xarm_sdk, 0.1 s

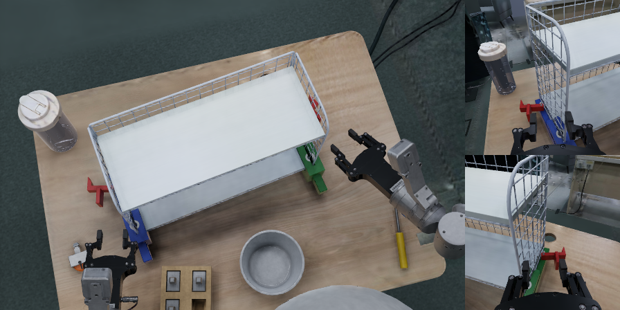R 407 -226 178, 87 41 -26, 44 -90 5, 40. L 340 242 182, 94 -19 -28, -21 -98 -4, 39. Camera 110 77 1217, 30 -8 -95, -25 -97 0
right.set_servo_cartesian([406.8, -226.3, 178.0, 170.0, -74.8, 35.6])
right.set_gripper_position(480)
left.set_servo_cartesian([339.6, 241.8, 182.1, -172.1, -73.7, -19.8])
left.set_gripper_position(466)

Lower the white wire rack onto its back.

right.set_servo_cartesian([398.6, -216.8, 174.7, 169.5, -79.2, 33.0])
right.set_gripper_position(482)
left.set_servo_cartesian([335.1, 231.9, 179.2, -169.7, -78.2, -19.1])
left.set_gripper_position(482)
